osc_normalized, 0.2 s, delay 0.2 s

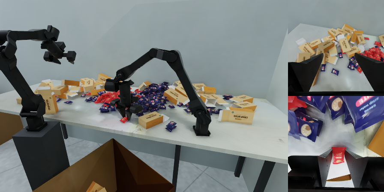R 101 -30 13, -2 -2 -100, -56 -83 3, 29. L 350 399 271, 74 -1 -67, 0 -100 2, 86. Camera -599 -159 405, 94 4 -35, 5 -100 0

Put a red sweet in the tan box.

[0.004, -0.009, 0.079, 0.000, 0.000, 0.000, 0.48, 0.000, 0.000, 0.000, 0.000, 0.000, 0.000, -1.00]
